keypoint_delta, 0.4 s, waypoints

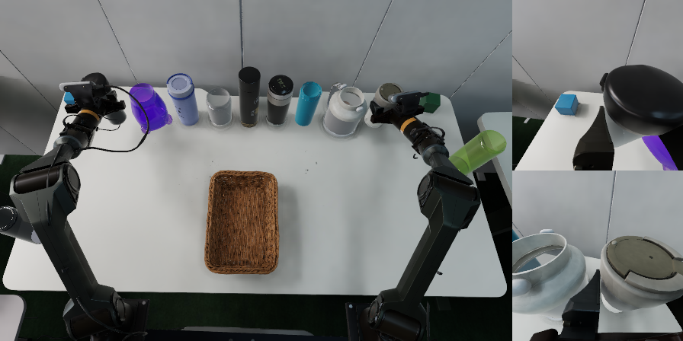R 435 814 622, -21 40 89, 97 0 22, 79. L -456 794 619, -8 41 91, 100 0 9, 66. Camera 923, 2 91 42, 100 -2 0

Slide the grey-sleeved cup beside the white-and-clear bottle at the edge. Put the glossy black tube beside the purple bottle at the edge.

R501500500541502509461501490 L501501500460502496542503503
